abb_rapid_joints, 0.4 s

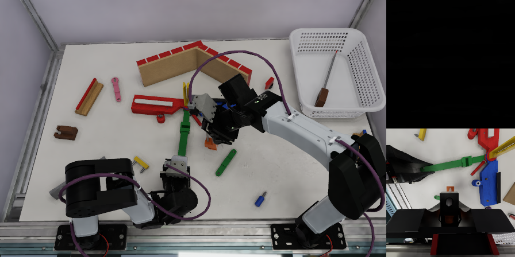R joints 36 89 66 -37 -22 -32, 260 -55 113, 16 58 -80, 97 -26 1, 24. L joints -78 107 22 54 -69 -29, 211 55 19, 98 -10 -18, 10 99 2, 24. Camera -177 -14 929, 50 3 -87, 0 -100 -3
T_ROB_R: MoveAbsJ [36.4,88.7,66.2,-37.2,-21.7,-32.4], vmax, fine, tool0;
T_ROB_R: g_MoveTo 23.7;
T_ROB_L: MoveAbsJ [-77.8,107.4,21.9,53.5,-69.1,-28.8], vmax, fine, tool0;
T_ROB_L: g_MoveTo 24.0;

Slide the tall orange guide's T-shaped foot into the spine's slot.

T_ROB_R: MoveAbsJ [32.1,102.4,79.9,-39.0,-29.2,-42.3], vmax, fine, tool0;
T_ROB_R: g_MoveTo 0.6;
T_ROB_L: MoveAbsJ [-78.2,107.4,22.0,53.5,-68.9,-28.8], vmax, fine, tool0;
T_ROB_L: g_MoveTo 0.0;
